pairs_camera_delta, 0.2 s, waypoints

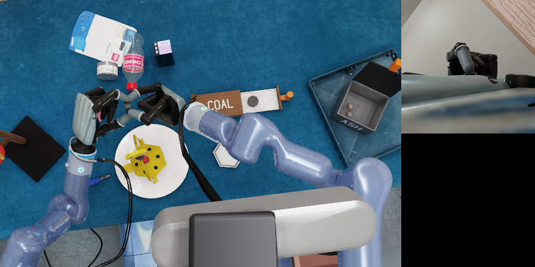R -155 -63 888, -95 2 -31, -27 -58 77, 38, tips -34 81 131, -33 140 133, -28 83 92, -42 84 79, -72 97 92. L -168 -56 888, 96 -21 20, -4 -79 -62, 29, tips 17 80 124, 14 132 126, 15 85 84, 29 85 71, 58 99 87. Camera 1121, 0 -16 -99

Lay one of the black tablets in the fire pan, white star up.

R: position x=+25 y=-1 z=+9 grip=+7 thumb thumb_x=+0 thumb_y=+1 thumb_z=+0 little little_x=+0 little_y=+0 little_z=+0 | L: position x=-18 y=+6 z=-15 rotation rx=-0.3 ry=-2.0 rz=+0.5 grip=-29 thumb thumb_x=+0 thumb_y=+0 thumb_z=+0 little little_x=+0 little_y=+0 little_z=+0
